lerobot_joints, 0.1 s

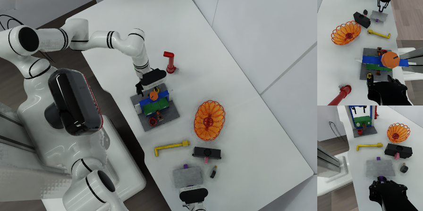R joints 11 68 -133 -57 -57 -53 -285, 253 -363 34, 16 44 -88, 94 -34 0, 16. L joints -41 -115 104 81 137 95 -128, 304 74 89, -2 -23 -97, -100 4 1, 55. Camera 144 -314 1347, 13 24 -96, 87 -49 -1
{"right_j1.pos": 11.0, "right_j2.pos": 68.0, "right_j3.pos": -132.9, "right_j4.pos": -56.8, "right_j5.pos": -57.0, "right_j6.pos": -52.6, "right_j7.pos": -285.2, "right_grip.pos": 29, "left_j1.pos": -40.7, "left_j2.pos": -114.8, "left_j3.pos": 104.2, "left_j4.pos": 81.2, "left_j5.pos": 136.8, "left_j6.pos": 94.9, "left_j7.pos": -128.5, "left_grip.pos": 100}

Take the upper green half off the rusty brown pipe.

{"right_j1.pos": 11.0, "right_j2.pos": 69.2, "right_j3.pos": -133.0, "right_j4.pos": -55.5, "right_j5.pos": -57.1, "right_j6.pos": -52.2, "right_j7.pos": -285.8, "right_grip.pos": 0, "left_j1.pos": -43.6, "left_j2.pos": -113.9, "left_j3.pos": 107.3, "left_j4.pos": 79.7, "left_j5.pos": 136.0, "left_j6.pos": 93.9, "left_j7.pos": -130.7, "left_grip.pos": 100}
